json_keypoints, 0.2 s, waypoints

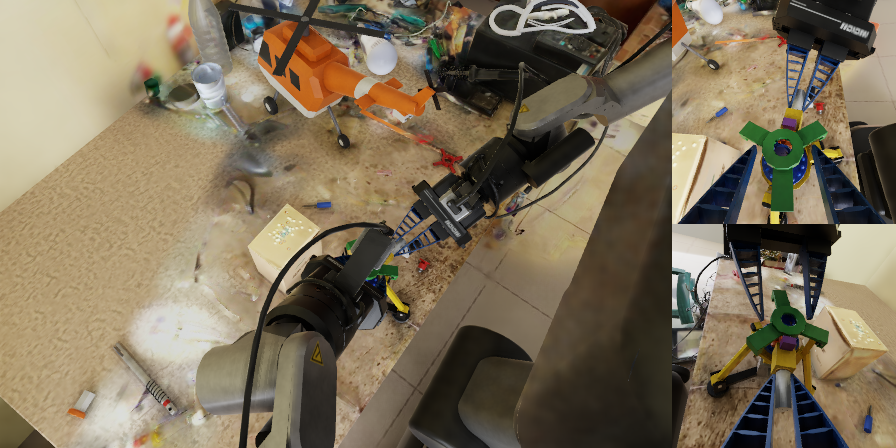R 240 -85 118, 36 81 -46, 92 -23 31, 14. L 256 -7 147, 6 -76 -64, -100 0 -10, 54. Camera 156 215 733, 27 -40 -88, -82 -57 0
{"right": {"points": [196.9, -181.6, 173.4, 224.9, -80.6, 112.7, 255.9, -88.5, 123.2]}, "left": {"points": [249.0, 85.1, 224.1, 219.4, -6.6, 143.5, 292.8, -6.8, 150.5]}}

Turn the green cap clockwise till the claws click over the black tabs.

{"right": {"points": [197.1, -181.9, 173.4, 231.2, -82.4, 114.8, 249.6, -87.1, 121.0]}, "left": {"points": [250.6, 80.5, 220.9, 241.1, -11.2, 142.2, 274.4, -11.3, 145.4]}}
